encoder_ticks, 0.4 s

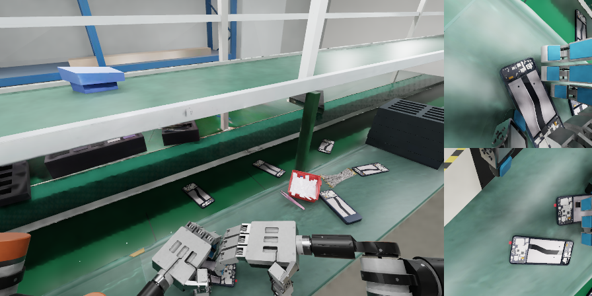R joints 153 -72 0 101 30 -20 -153, 412 -95 55, -1 -26 -97, -76 -63 17, 141, tips -101 -33 150, -162 -198 128, -135 -219 125, -105 -237 123. L joints -135 -89 4 98 41 -69 103, 461 71 16, 12 9 -99, 99 0 12, 46, tips -100 59 139, -114 138 143, -71 127 132, -42 139 125. Torso joints 450. Base. Camera 122 0 649, 85 2 -52, 1 -100 -2
3788,1225,2043,3199,2392,1819,307,141,-101,-33,150,-162,-198,128,-135,-219,125,-105,-237,123,507,1035,2098,3163,2515,1268,3222,46,-100,59,139,-114,138,143,-71,127,132,-42,139,125,450,0,0,2048

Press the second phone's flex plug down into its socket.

3788,1230,2042,3201,2393,1822,305,141,-101,-33,150,-162,-198,129,-135,-219,125,-105,-237,123,507,1035,2098,3163,2515,1268,3222,45,-100,59,139,-113,138,143,-71,128,132,-42,139,125,450,0,0,2048
